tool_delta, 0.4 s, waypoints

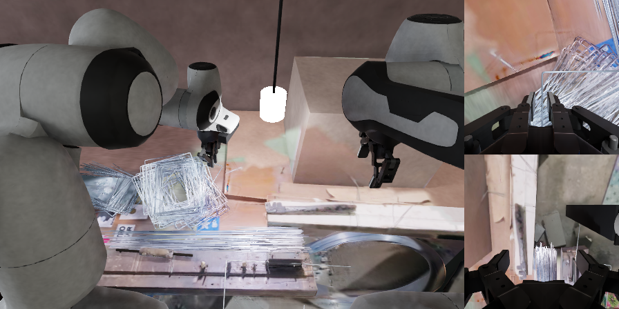R 294 479 448, 2 100 3, -4 3 -100, 85. L -84 656 669, 0 100 0, -40 -1 -92, 17. Camera 792, -2 69 73, 100 3 0

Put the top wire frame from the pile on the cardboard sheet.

L500502498501500500501
